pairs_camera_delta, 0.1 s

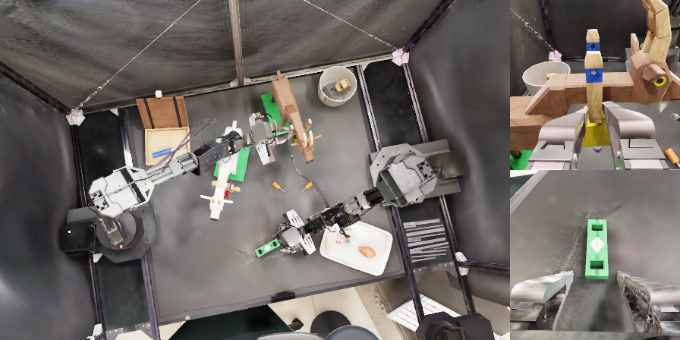R 80 242 1312, -67 46 58, -49 -86 13, 50. L 102 -113 1184, 90 -22 39, 29 95 -12, 13. Camera 1346, 1 -15 -99

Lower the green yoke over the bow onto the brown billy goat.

R: position x=-4 y=+1 z=-2 rotation rx=-0.6 ry=-0.5 rz=+0.5 grip=-1 | L: position x=+0 y=+0 z=+0 rotation rx=+0.0 ry=+0.1 rz=+0.0 grip=-13
